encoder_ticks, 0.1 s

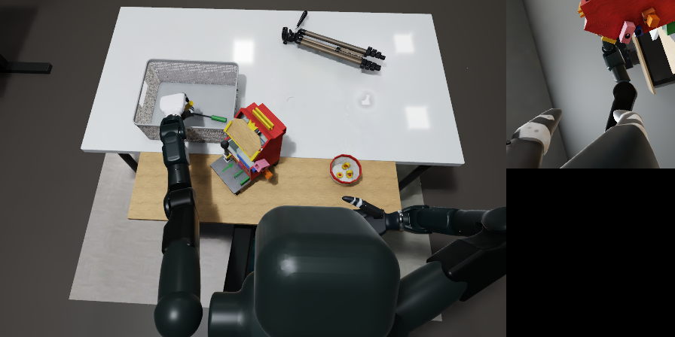R joints -83 -74 133 -16 131 13 48, 293 -170 235, 37 90 23, -28 35 -89, 54, tips -27 42 215, -20 110 209, -28 67 143, -46 80 131, -69 90 130. L joints -59 17 22 52 89 -4 -18, 700 318 125, 60 -25 -76, 75 52 41, 18, tips 8 74 218, 2 114 213, 16 73 152, 34 84 140, 58 94 142. Camera 22 49 1137, 39 3 -92, 3 -100 -1
1103,1203,3566,1861,3537,2195,2593,54,-27,42,215,-20,110,209,-28,67,143,-46,80,131,-69,90,130,1375,2243,2297,2637,3057,2007,1838,18,8,74,218,2,114,213,16,73,152,34,84,140,58,94,142

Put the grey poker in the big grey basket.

1103,1203,3566,1861,3537,2195,2593,60,-27,42,215,-20,110,209,-28,67,143,-46,80,131,-69,90,130,1375,2244,2291,2652,3063,2007,1854,0,8,74,218,2,114,213,16,73,152,34,84,140,58,94,142
